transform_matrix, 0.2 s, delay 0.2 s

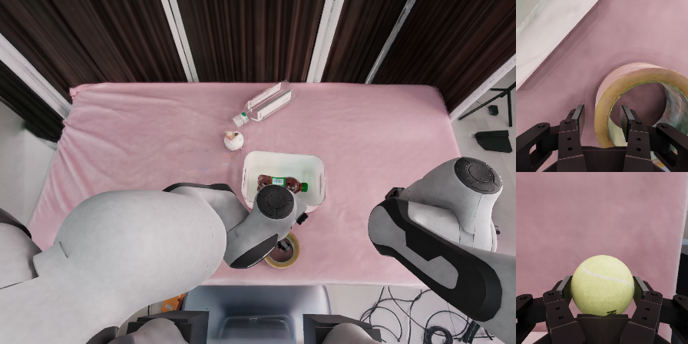R 317 -349 128, 0 0 -100, -100 2 0, 61. L 291 -43 43, -1 0 -100, -73 -68 1, 38. Camera 143 -20 849, 40 2 -92, 2 -100 -1
right matrix: -0.019 -1.000 0.000 0.317 -1.000 0.020 0.005 -0.349 -0.005 0.000 -1.000 0.128; gripper: 0.061
left matrix: 0.679 -0.734 -0.011 0.291 -0.734 -0.679 0.000 -0.043 -0.007 0.008 -1.000 0.043; gripper: 0.038

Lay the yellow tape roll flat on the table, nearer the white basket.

right matrix: -0.020 -1.000 -0.001 0.317 -1.000 0.020 0.005 -0.350 -0.005 0.001 -1.000 0.128; gripper: 0.021
left matrix: 0.676 -0.737 -0.006 0.292 -0.737 -0.676 -0.003 -0.043 -0.002 0.007 -1.000 0.061
